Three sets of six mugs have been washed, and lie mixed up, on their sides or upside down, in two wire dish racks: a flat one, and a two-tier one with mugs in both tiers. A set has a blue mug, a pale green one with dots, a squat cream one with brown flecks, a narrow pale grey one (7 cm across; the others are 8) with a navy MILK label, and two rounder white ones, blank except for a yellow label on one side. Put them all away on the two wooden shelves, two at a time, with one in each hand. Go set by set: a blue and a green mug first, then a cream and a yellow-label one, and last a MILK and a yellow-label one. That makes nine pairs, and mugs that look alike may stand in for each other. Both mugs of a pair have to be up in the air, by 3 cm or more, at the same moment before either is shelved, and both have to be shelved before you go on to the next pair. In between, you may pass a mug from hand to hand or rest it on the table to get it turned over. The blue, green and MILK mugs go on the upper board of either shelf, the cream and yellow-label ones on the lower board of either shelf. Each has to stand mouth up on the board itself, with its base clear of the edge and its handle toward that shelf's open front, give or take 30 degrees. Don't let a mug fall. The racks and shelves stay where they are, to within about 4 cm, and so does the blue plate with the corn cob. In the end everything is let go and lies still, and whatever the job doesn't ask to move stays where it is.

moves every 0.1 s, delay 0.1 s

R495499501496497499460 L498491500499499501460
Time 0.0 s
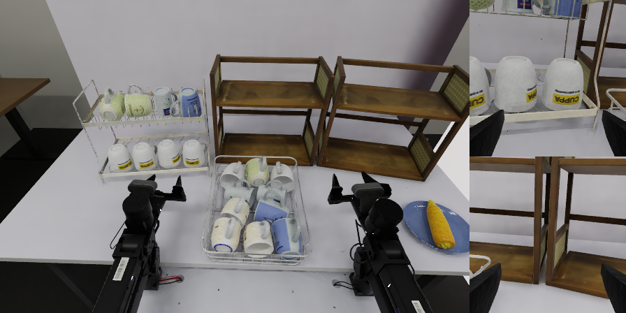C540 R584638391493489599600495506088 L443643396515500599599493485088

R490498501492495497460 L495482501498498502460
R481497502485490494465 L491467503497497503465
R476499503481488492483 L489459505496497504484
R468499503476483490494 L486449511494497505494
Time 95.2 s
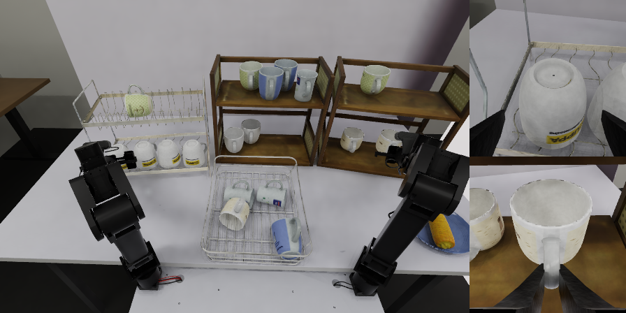C540 R642648430521543588597501476013 L391645422481541589598500521087

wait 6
L498501503500506501500
L496503506499512501500
L495504512500514501500
L497505516501513501500
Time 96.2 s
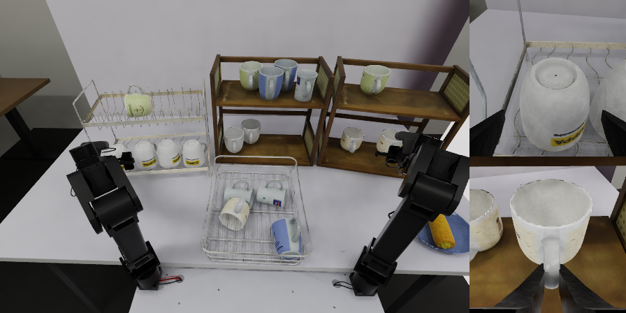C540 R642647430522542588597501476013 L390647424488542590599500513087

L499506517501508501500
L500504517501504501500
L500503517
L499504516
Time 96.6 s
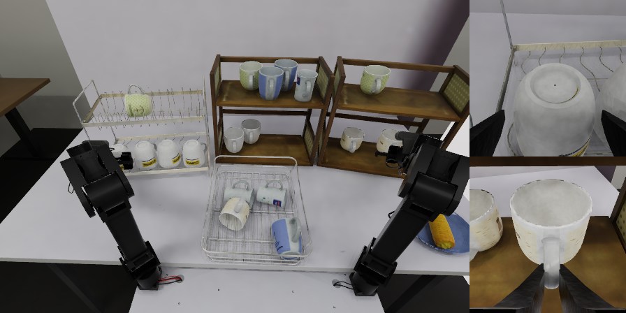C540 R642647430522542588597501476013 L389649430497541591600501503087

L498504514
L497504513
L497501508
L498500503
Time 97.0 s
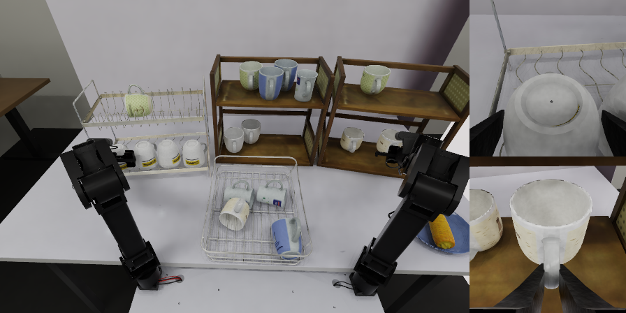C540 R642647430522542588597501476013 L390651435498541591600501502087

L498499501501499500460
L498499501500499500460
L499500501500499499460
L499501501500499499460
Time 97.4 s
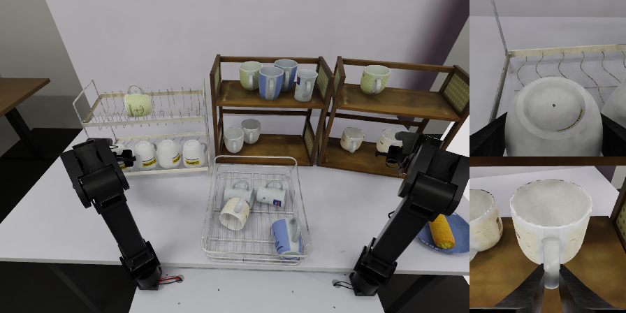C540 R642647430522542588597501476013 L389651435497540591600501502072

L499501501500499499460
hold
hold
hold
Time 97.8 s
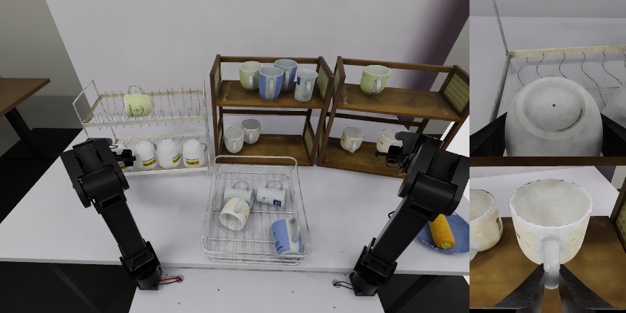C540 R642647430522542588597501476013 L389651435497540592600501503072

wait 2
L500495498
L500488497
L499484496
L498479497
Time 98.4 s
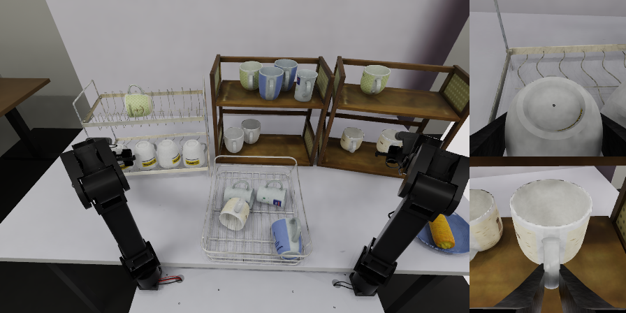C540 R642647430522542588597501476013 L389651434497543590600499504072

L498481499503501503490
L499486500503501503490
L500490501502501503490
L500490501502501503490
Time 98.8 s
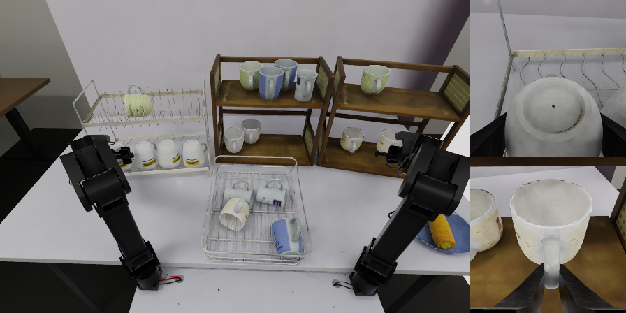C540 R642647430522542588597501476013 L389648434497543590600499504072

L500490501503501502490
L500490501503502502490
L499492501503502502490
L501493502502502502490
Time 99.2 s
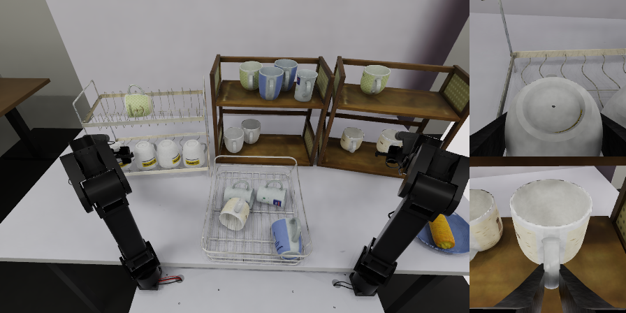C540 R642647430522542588597501476013 L389647433496543590600499505072

L501493503502501502490
L501495502
L500498501
hold
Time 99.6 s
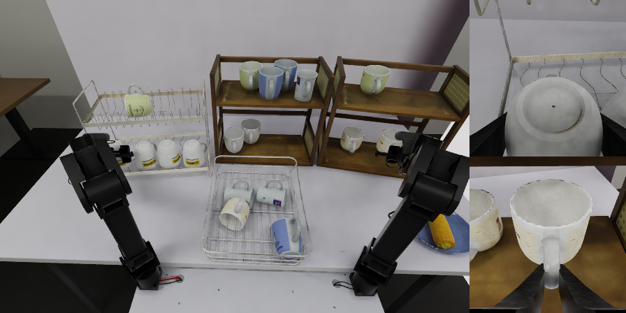C540 R642647430522542588597501476013 L389646434497542591600501503072

hold
hold
L499487500
L497474499
L499478489499499498490
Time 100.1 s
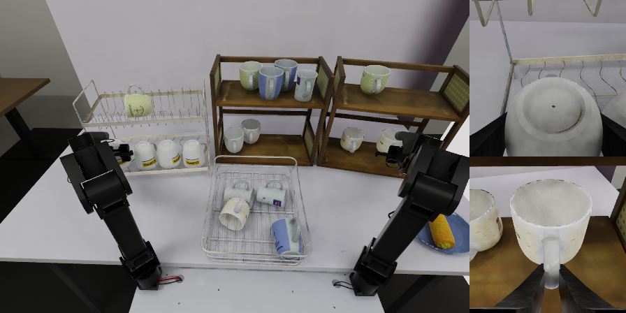C540 R642647430522542588597501476013 L388643434496541591600501503072

L503493479497499496490
L507503467495498494490
L509503459495497494490
L519491462499499495490
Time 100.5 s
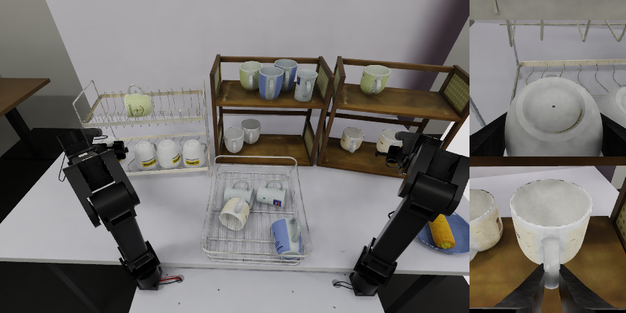C540 R642647430522542588597501476013 L389637425495542591600498506072

L529483468502503496490
L545483480505510495490
L554488489506515493490
L563499496504521490490
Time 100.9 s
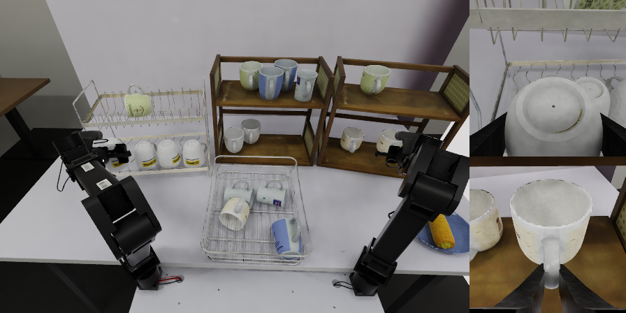C540 R642647430522542588597501476013 L400629415501537593600496500072

L569505500503524489490
L574502502504528489490
L576493503506530490490
L576481503509531492490
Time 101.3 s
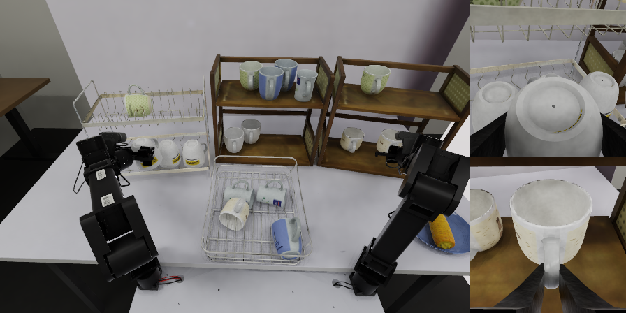C540 R642647430522542588597501476013 L427628415536529589593486467072

L574476502510531494490
L571470501511529495490
L568465500512527495490
L566460496514525495490
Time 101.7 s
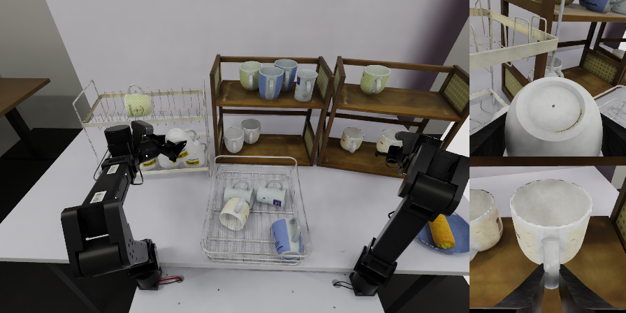C540 R642647430522542588597501476013 L456619415571514569571487430072

L565460494513524494490
L563460489513523493490
L561460485513522493490
L557462479512521492490
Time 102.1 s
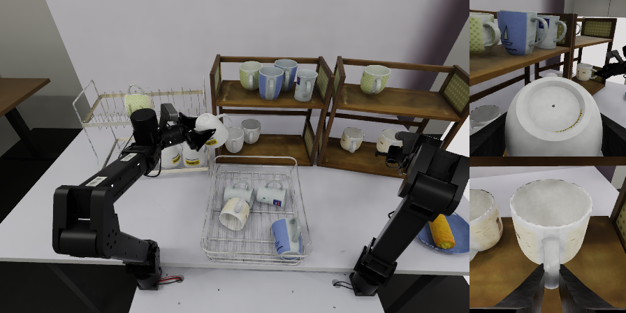C540 R642647430522542588597501476013 L482603411591497542542499409072

L553465476511519492490
L540473479507514493490
L528480484504510494490
L513491495500503496490
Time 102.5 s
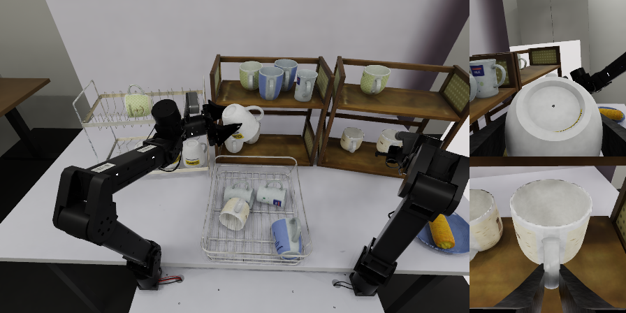C540 R642647430522542588597501476013 L501591400598484514516512402072

L504498503
L500501507497497499490
L500502508497497499490
L500502507497497499490
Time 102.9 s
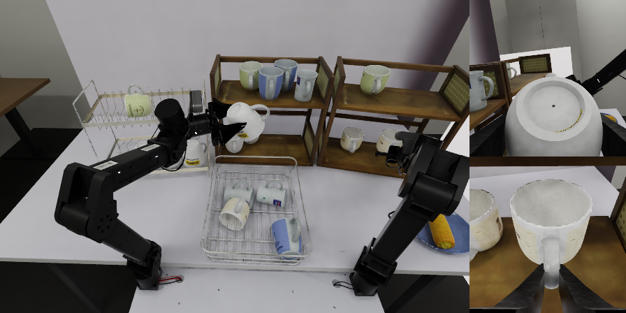C540 R642647430522542588597501476013 L503589398598482510513514402072

L500502507496497500490
L500501506497497500490
L500501505498498500490
L500500502
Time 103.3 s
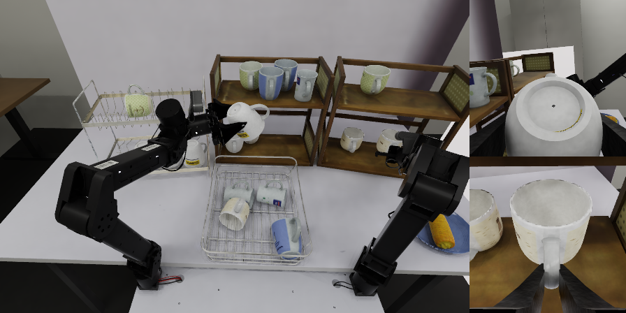C540 R642647430522542588597501476013 L504590399598482512514511402072

hold
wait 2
R504506509
R507512518499499500490
R509515526
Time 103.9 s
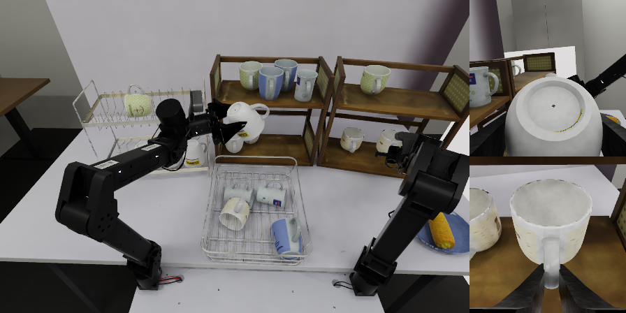C540 R643648431522542588597501476013 L504590400598482513515510402072

R509513530
R507510526
R505508520
R503506513
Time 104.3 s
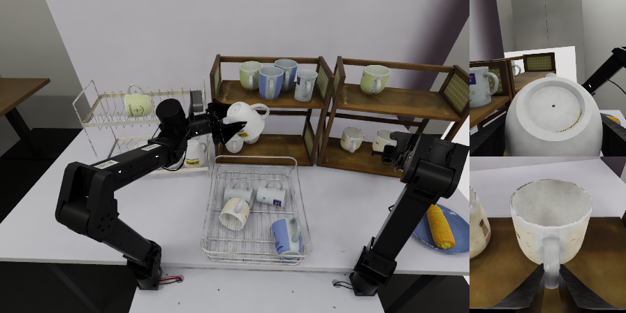C540 R646656441520544587597501477013 L504590400598482513515510402072

R502505508
R502505505
R502505503
R501503502
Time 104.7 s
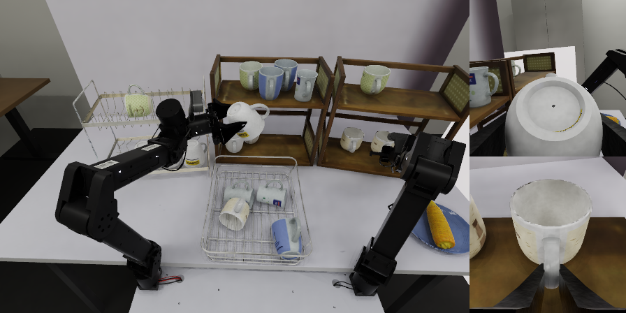C540 R647658443521543588597501477013 L504590400598482513515510402072

R500502501
R500502501500499499522
R500502501500499500522
R499504499499500501516
